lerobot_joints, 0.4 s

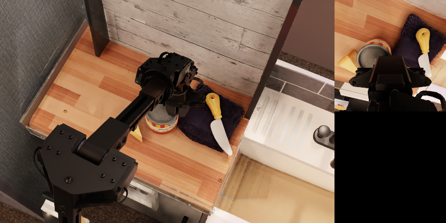R joints -1 19 15 0 58 -23, 330 -13 61, -1 -3 -100, 38 -92 2, 7. Camera 22 -147 866, 34 17 -93, 45 -89 0
{"j1.pos": -0.7, "j2.pos": 19.1, "j3.pos": 15.0, "j4.pos": 0.2, "j5.pos": 58.1, "j6.pos": -23.0, "grip.pos": 13}

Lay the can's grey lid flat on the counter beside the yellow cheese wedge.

{"j1.pos": -1.0, "j2.pos": 17.0, "j3.pos": 12.6, "j4.pos": 0.5, "j5.pos": 61.3, "j6.pos": -23.7, "grip.pos": 0}
